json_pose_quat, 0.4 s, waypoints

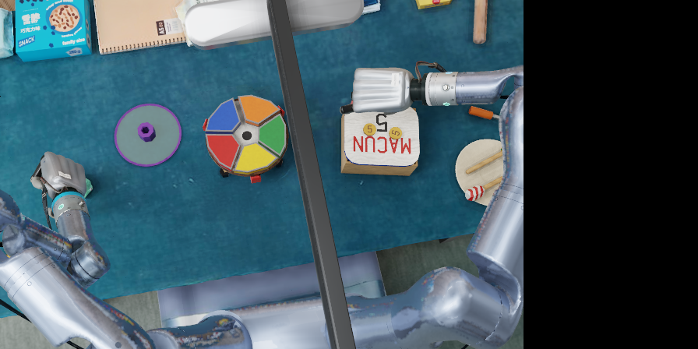R 406 -229 168, -1 0 -100, 15 99 0, 64, tips -12 91 132, -22 141 148, -29 85 92, -45 83 82, -60 78 70. L 334 413 99, -19 50 -85, 96 -7 -26, 33, tips -2 92 118, 16 119 144, 19 66 66, 34 65 59, 50 71 53. Camera -5 43 1221, 28 -4 -96, -15 -99 0
{"right": {"position": [0.406, -0.229, 0.168], "rotation": [0.004, -0.077, -0.997, 0.000], "gripper": 0.064, "thumb": [-0.012, 0.091, 0.132], "index": [-0.022, 0.141, 0.148], "middle": [-0.029, 0.085, 0.092], "ring": [-0.045, 0.083, 0.082], "little": [-0.060, 0.078, 0.070]}, "left": {"position": [0.334, 0.413, 0.099], "rotation": [0.261, -0.727, -0.629, -0.092], "gripper": 0.033, "thumb": [-0.002, 0.092, 0.118], "index": [0.016, 0.119, 0.144], "middle": [0.019, 0.066, 0.066], "ring": [0.034, 0.065, 0.059], "little": [0.050, 0.071, 0.053]}}

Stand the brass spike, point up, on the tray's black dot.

{"right": {"gripper": 0.071}, "left": {"position": [0.264, 0.501, 0.037], "rotation": [0.344, -0.609, -0.652, -0.293], "gripper": 0.032}}
